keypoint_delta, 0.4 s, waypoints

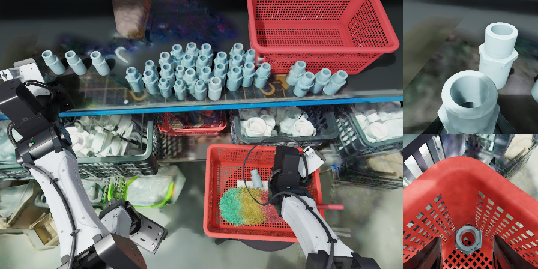R 304 745 232, 56 66 50, 64 3 -77, 42. L -386 507 371, -35 35 87, 93 -1 38, 30. Camera 800, 0 91 42, 100 0 0

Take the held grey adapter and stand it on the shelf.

R501502500501499501505497493 L500500500472500489528500511
